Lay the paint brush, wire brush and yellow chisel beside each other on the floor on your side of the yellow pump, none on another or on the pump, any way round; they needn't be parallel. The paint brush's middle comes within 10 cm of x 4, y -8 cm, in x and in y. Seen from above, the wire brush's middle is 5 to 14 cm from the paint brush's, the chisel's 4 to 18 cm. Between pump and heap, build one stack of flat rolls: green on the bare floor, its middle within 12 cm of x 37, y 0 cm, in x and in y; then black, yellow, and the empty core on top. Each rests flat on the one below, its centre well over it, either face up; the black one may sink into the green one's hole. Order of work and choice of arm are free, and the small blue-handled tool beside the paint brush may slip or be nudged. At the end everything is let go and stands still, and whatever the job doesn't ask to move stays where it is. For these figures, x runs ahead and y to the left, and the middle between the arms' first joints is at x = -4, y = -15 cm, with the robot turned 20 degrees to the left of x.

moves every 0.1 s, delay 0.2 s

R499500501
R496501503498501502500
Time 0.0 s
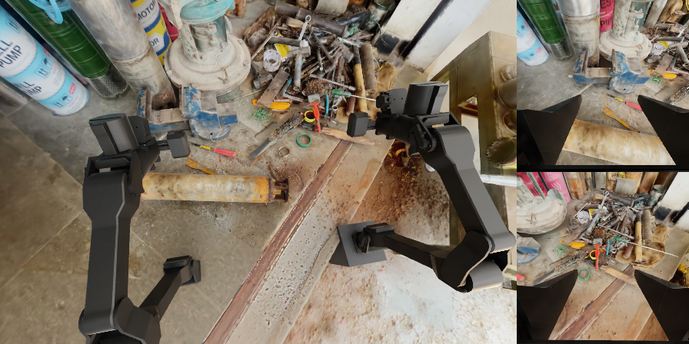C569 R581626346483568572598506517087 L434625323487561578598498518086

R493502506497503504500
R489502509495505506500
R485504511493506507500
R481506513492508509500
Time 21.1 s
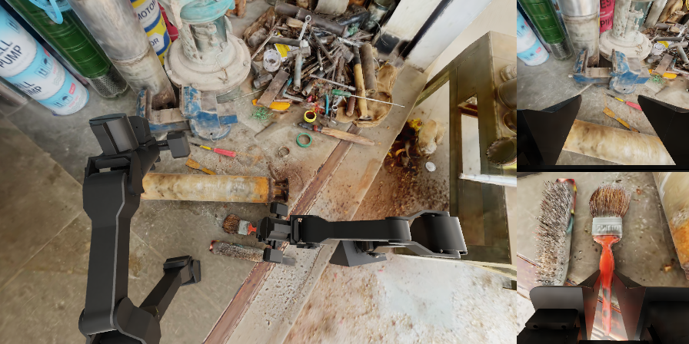C569 R510689265456590505517503599028 L434625323487561578598498518086

R500489500500500500518
R500489500500500500510
R500488500
R501488500
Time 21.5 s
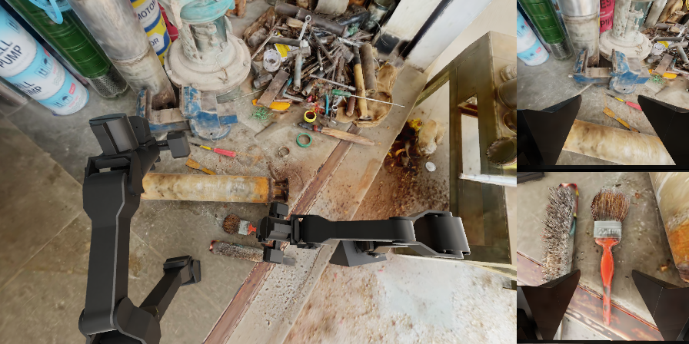C569 R510686264456590505517503599078 L434625323487561578598498518086

R501493500
R500497500
hold
hold
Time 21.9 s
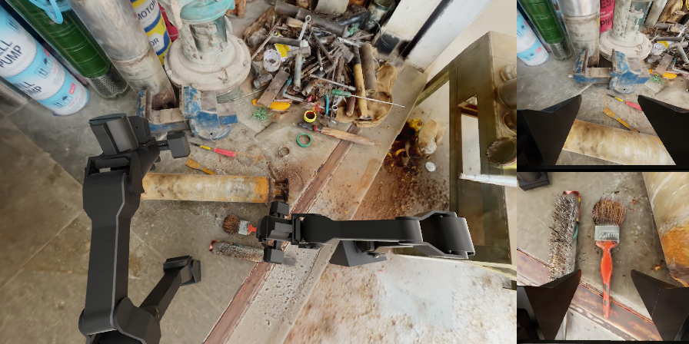C569 R510683264456590505517503599076 L434625323487561578598498518086

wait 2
R499496503
R496486511500503500500
R494472520500506500500
R495460528500508499500
R500454531499508499500
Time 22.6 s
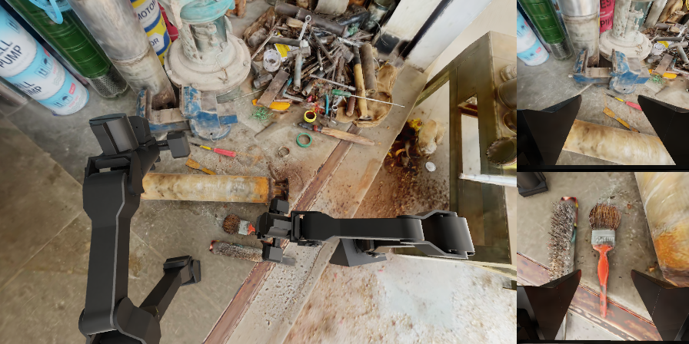C569 R509679267457590506520503598076 L434625323487561578598498518086

R504451532499508499500
R508455529500508499500
R509463522500507499500
R507477513500504499500
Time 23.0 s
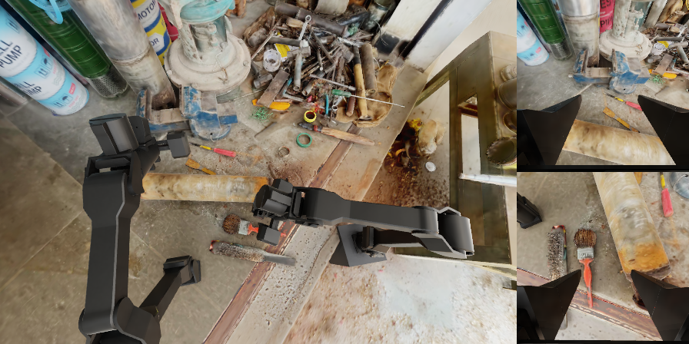C569 R508659281459591511532503595076 L434625323487561578598498518086

R503491506
hold
hold
hold
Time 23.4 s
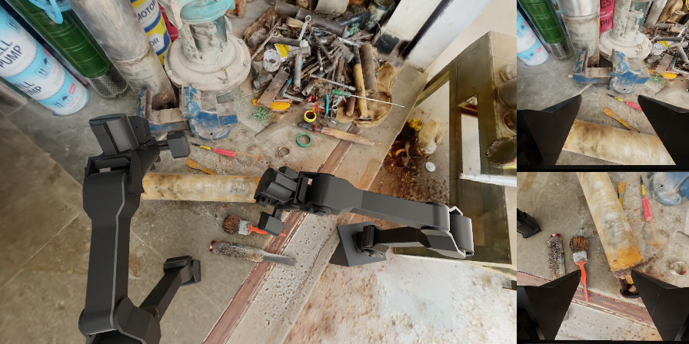C569 R509653284460591513536503593076 L434625323487561578598498518086

hold
R501502506500502500500
R503505521499506499500
R508510542499511499500
R514513560499516499500
R524518574499521498500
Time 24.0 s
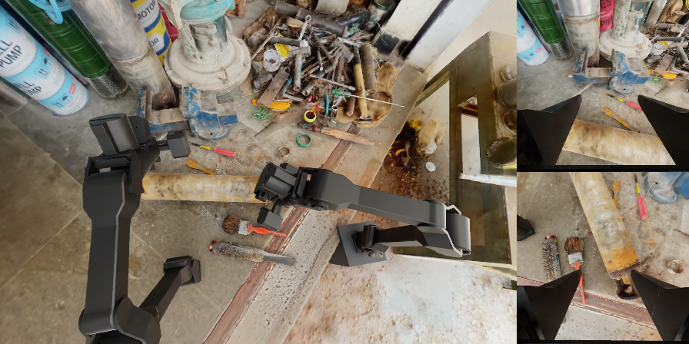C569 R510654290462591515541503591076 L434625323487561578598498518086

R535521582499524497500
R547523585498525497500
R557524583498525498500
R563523575498524499500
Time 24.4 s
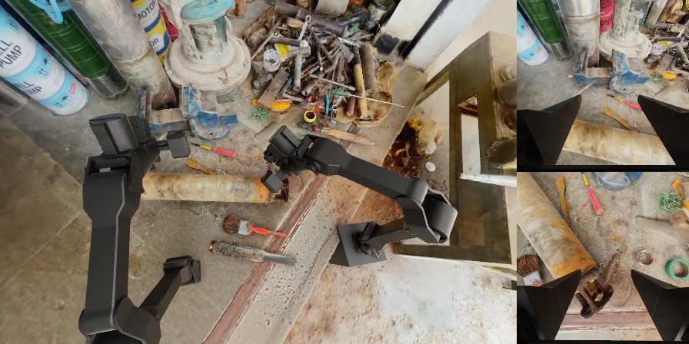C569 R520662320470593523566502575076 L434625323487561578598498518086

R564522562498522499500
R560519549498519499500
R548515535498514499500
R530509520499508500500
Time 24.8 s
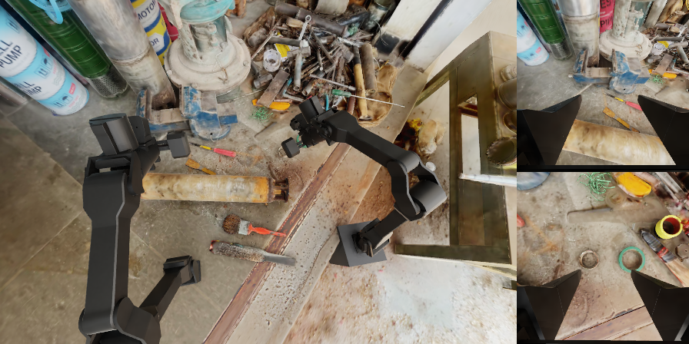C569 R543671349481594529587502550076 L434625323487561578598498518086

R512503507
R502501501
hold
hold
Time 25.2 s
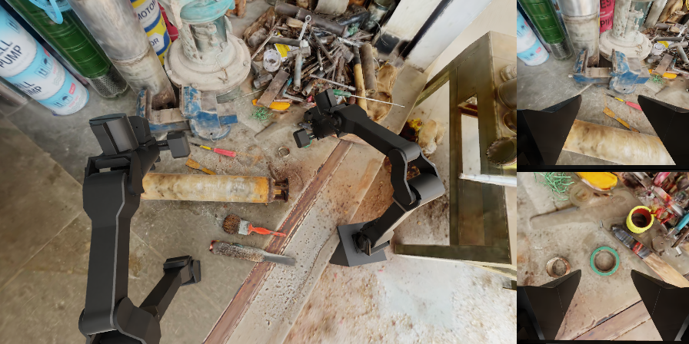C569 R553674356484594529591503541076 L434625323487561578598498518086

hold
R498514506
R494541516
R494549516
R496528508
R499506502
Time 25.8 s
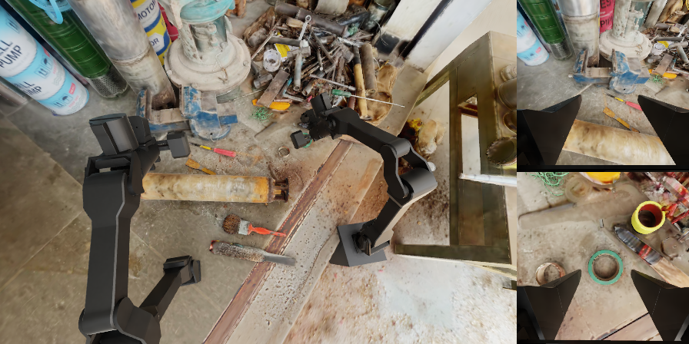C569 R552684360484594529591503541076 L434625323487561578598498518086

hold
hold
hold
R500500500500500500460
R500500500500500500460
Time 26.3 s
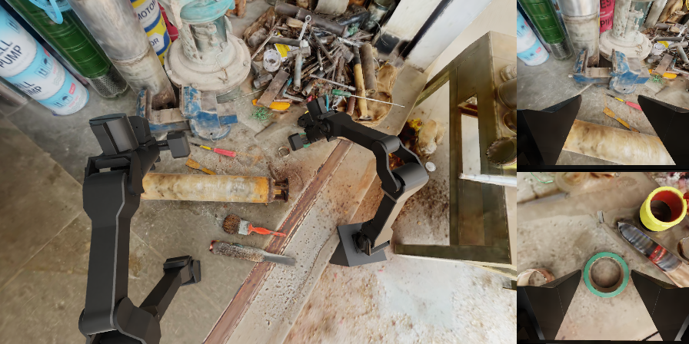C569 R551688361484594529591503541076 L434625323487561578598498518086

R500500500500500500460
R500500500500500500460
R500500500500500500460
R500500500500500500460
